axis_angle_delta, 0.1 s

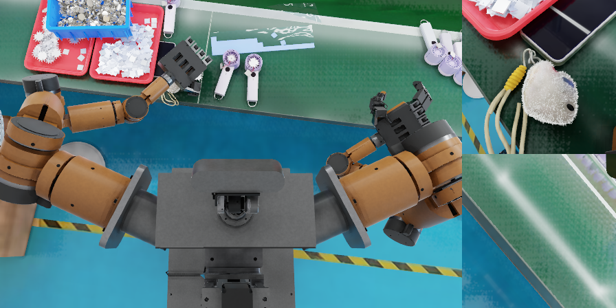R 345 -558 140, 79 -1 -61, -1 100 -3, 91, tips -95 -65 156, -133 -160 151, -109 -180 149, -37 -91 43, -19 -109 35. L 483 142 15, 10 12 -99, 99 -13 8, 45, tips -94 74 149, -105 126 148, -74 137 149, -37 90 43, -19 109 35. Camera -154 20 1358, 23 -1 -97, 0 -100 1

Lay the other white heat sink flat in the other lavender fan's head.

right position: 0.0 0.0 0.0; gripper: 9.1; thumb: 0.0 0.0 0.0; index: 0.0 0.0 0.0; middle: 0.0 0.1 0.0; ring: 0.0 0.0 0.0; little: 0.0 0.0 0.0
left position: -1.3 0.1 -0.1; rotation: -0.76 0.65 0.00 0.6; gripper: 4.4; thumb: 0.0 0.0 0.0; index: 0.0 0.0 0.0; ring: 0.0 0.0 0.0; little: 0.0 0.0 0.0
